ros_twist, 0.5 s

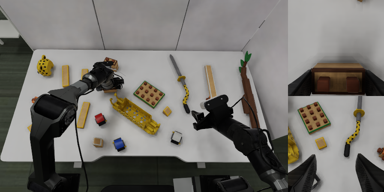R 256 -216 216, 63 31 -71, 43 -90 -1, 51. L 442 161 37, 25 5 -97, 16 -99 -1, 63. Camera 4 -2 856, 43 -1 -90, 2 -100 2

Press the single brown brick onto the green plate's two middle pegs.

right_twist: {linear: {x: 0.000, y: 0.000, z: 0.000}, angular: {x: 0.00, y: 0.00, z: 0.00}}
right_gripper: {position: 0.051}
left_twist: {linear: {x: 0.010, y: -0.109, z: 0.056}, angular: {x: 0.02, y: -0.01, z: -0.45}}
left_gripper: {position: 0.023}
